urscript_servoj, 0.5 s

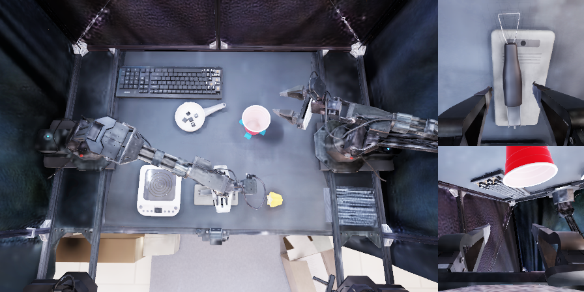R joints -22 -52 71 -1 3 9, 101 -205 201, 34 86 -39, -90 41 14, 61. L joints -19 38 -19 0 70 -25, -172 -12 39, 0 0 -100, -100 -8 0, 49. Camera -254 -15 1004, 25 1 -97, 1 -100 -1
servoj([-0.3753, -0.9026, 1.2348, -0.0089, 0.0575, 0.1655]) # right
rq_move(0) # right
servoj([-0.3238, 0.6627, -0.3309, -0.0067, 1.2279, -0.4288]) # left
rq_move(49) # left

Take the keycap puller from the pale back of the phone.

servoj([-0.3243, 0.6815, -0.3303, -0.0070, 1.2275, -0.4324]) # left
rq_move(46) # left
